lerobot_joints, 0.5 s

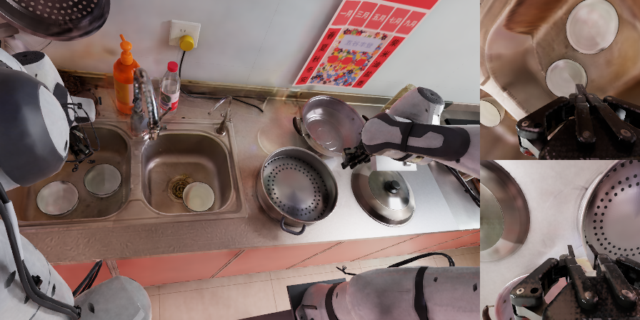R joints -3 -10 -16 -151 -5 141 -17, 400 -440 316, 0 0 -100, -1 100 0, 26. L joints 32 21 -21 -132 1 143 49, 484 374 199, -11 -14 -98, 63 76 -18, 0. Camera 2 203 1051, 47 -31 -83, -15 -95 27
{"right_j1.pos": -2.9, "right_j2.pos": -10.2, "right_j3.pos": -16.1, "right_j4.pos": -150.9, "right_j5.pos": -5.3, "right_j6.pos": 141.3, "right_j7.pos": -17.2, "right_grip.pos": 30, "left_j1.pos": 32.3, "left_j2.pos": 20.8, "left_j3.pos": -21.3, "left_j4.pos": -132.0, "left_j5.pos": 0.7, "left_j6.pos": 143.1, "left_j7.pos": 48.7, "left_grip.pos": 0}

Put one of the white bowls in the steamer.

{"right_j1.pos": -2.9, "right_j2.pos": -10.2, "right_j3.pos": -16.1, "right_j4.pos": -150.9, "right_j5.pos": -5.3, "right_j6.pos": 141.3, "right_j7.pos": -17.2, "right_grip.pos": 29, "left_j1.pos": 31.2, "left_j2.pos": 24.9, "left_j3.pos": -20.2, "left_j4.pos": -130.3, "left_j5.pos": 1.8, "left_j6.pos": 145.4, "left_j7.pos": 46.7, "left_grip.pos": 39}
